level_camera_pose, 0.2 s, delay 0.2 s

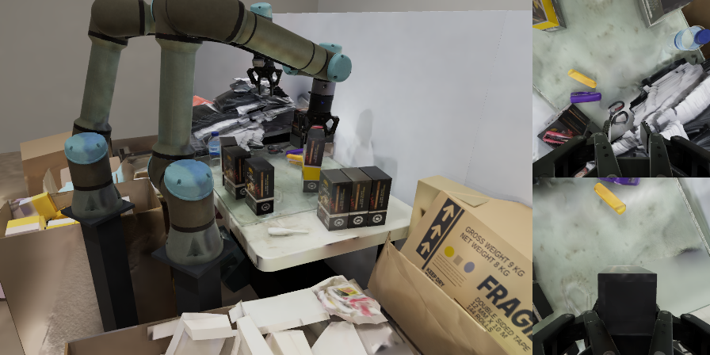R 172 394 1225, -8 100 5, 100 8 -2, 59. L 1 271 1480, 6 97 25, -97 0 24, 42. Camera 569, 0 40 92, 100 -1 0
R543598556492600505600508498059 L500568620506597525403500524042

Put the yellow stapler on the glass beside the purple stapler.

R542600557501600500600499498019 L500568620506597525403500524043
